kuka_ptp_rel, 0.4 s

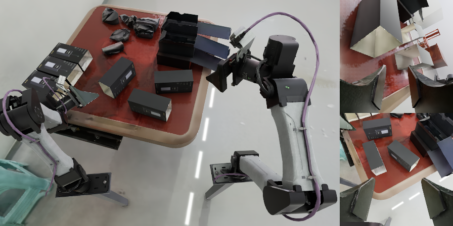R joints -2 54 70 -41 -42 -17, 261 -216 351, 70 64 -32, 67 -74 -1, 87. L joints 22 114 35 67 71 -41, 372 278 98, 65 -76 -7, -43 -44 79, 40. Camera -166 -35 861, 48 -2 -88, -8 -100 -2

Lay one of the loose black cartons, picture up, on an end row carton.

L: PTP_REL {A1 -1.72, A2 -6.03, A3 -4.27, A4 -5.08, A5 -6.37, A6 17.87}
L: GRIP(39.5)
